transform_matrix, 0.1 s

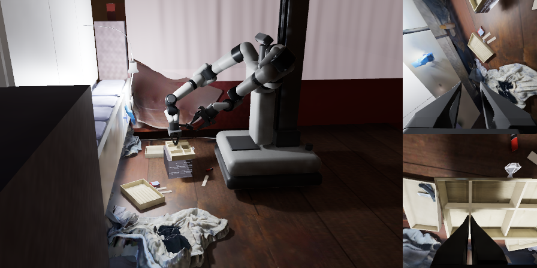R 432 -173 139, -6 -1 -100, -13 99 0, 2. L 360 191 362, 73 -8 -68, -59 42 -69, 37. Camera 514 1790 913, -11 -93 -34, -99 12 0
right matrix: -0.990 -0.127 -0.060 0.432 -0.127 0.992 -0.011 -0.173 0.061 -0.004 -0.998 0.139; gripper: 0.002
left matrix: -0.343 -0.592 0.729 0.360 -0.903 0.421 -0.083 0.191 -0.258 -0.687 -0.679 0.362; gripper: 0.037

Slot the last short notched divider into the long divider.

right matrix: -0.991 -0.124 -0.055 0.432 -0.123 0.992 -0.010 -0.173 0.056 -0.003 -0.998 0.137; gripper: 0.000
left matrix: -0.343 -0.592 0.729 0.360 -0.903 0.421 -0.083 0.191 -0.257 -0.687 -0.679 0.362; gripper: 0.038
